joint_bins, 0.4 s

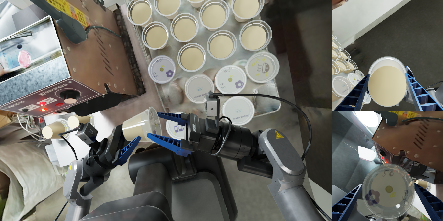R joints 34 -42 6 -107 23 -65 27, 199 -146 273, 52 83 20, 38 -2 -92, 100. L joints 19 11 -31 -105 -55 -53 -21, 202 -101 272, 36 -88 31, -60 4 80, 70. Camera 227 -278 719, 0 21 -98, -30 -93 -20

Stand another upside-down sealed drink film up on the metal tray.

128 128 128 128 128 128 128 153 128 128 128 128 128 128 128 73
